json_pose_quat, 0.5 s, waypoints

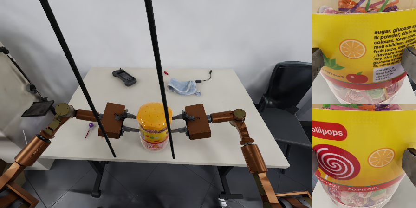R 531 -75 141, 1 97 -26, 100 -2 -1, 62. L 534 83 143, 0 -96 -27, -100 0 0, 60. Base. Camera 122 0 679, 71 0 -70, 0 -100 0
{"right": {"position": [0.531, -0.075, 0.141], "rotation": [0.432, -0.568, -0.553, -0.431], "gripper": 0.062}, "left": {"position": [0.534, 0.083, 0.143], "rotation": [0.428, 0.562, -0.564, 0.428], "gripper": 0.060}, "base": [0.000, 0.000, 0.000]}

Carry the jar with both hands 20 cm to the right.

{"right": {"position": [0.532, -0.075, 0.155], "rotation": [0.432, -0.565, -0.551, -0.437], "gripper": 0.060}, "left": {"position": [0.534, 0.082, 0.160], "rotation": [0.435, 0.555, -0.563, 0.432]}}
